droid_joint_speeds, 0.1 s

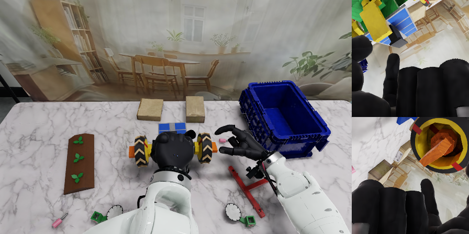R joints -76 -67 76 -57 -12 -41 11, 511 -162 128, -4 100 1, -99 -4 13, 55, tips -32 -120 203, -19 -189 200, -30 -137 94, -13 -136 82, 2 -128 80. L joints 72 -70 -24 -118 126 39 -60, 406 -17 229, 41 -10 -91, 91 13 39, 32, tips -36 146 187, -24 177 183, -29 139 86, -18 136 76, 1 130 70. Camera 86 -10 715, 68 0 -73, -1 -100 0

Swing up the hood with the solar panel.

[0.00, 0.00, 0.00, 0.00, 0.00, 0.00, 0.00, 0.37, 0.000, 0.000, 0.000, 0.000, 0.000, 0.000, 0.000, 0.000, 0.000, 0.000, 0.000, 0.000, 0.000, 0.000, 0.000, -0.09, 0.26, 0.18, -0.07, 0.02, -0.35, 0.24, 0.47, -0.032, -0.034, 0.011, -0.029, 0.039, 0.013, 0.000, 0.000, 0.000, 0.000, 0.000, 0.000, 0.000, 0.000, 0.000]
